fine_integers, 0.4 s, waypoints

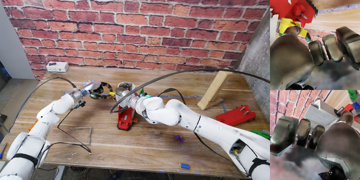R 634 52 199, 84 -11 -53, -15 -99 -2, 83, tips -11 -116 249, -11 -217 249, 12 -136 156, 36 -137 150, 50 -146 133. L 686 155 127, 4 -79 -61, 100 -1 9, 14, tips -37 158 225, -37 183 224, -16 150 130, 6 152 125, 21 163 111. Camera 35 -25 880, 68 4 -74, 7 -100 0
63424,5225,19905,26936,-2206,14984,8252,-1122,-11565,24855,-1060,-21675,24901,1209,-13628,15582,3613,-13726,14976,4994,-14590,13271,68634,15528,12703,17032,16078,-7398,1415,-3737,15831,22532,-3743,18327,22361,-1602,15003,13029,581,15167,12480,2092,16324,11100

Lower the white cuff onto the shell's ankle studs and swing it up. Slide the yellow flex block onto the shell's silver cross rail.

63322,5227,19704,26959,-2143,14892,3923,-1128,-11549,24853,-1058,-21671,24902,1211,-13625,15587,3609,-13732,14967,4993,-14591,13271,68368,15236,12434,16979,16141,-7431,0,-3745,15805,22546,-3752,18357,22372,-1596,14993,13043,577,15173,12471,2092,16324,11099
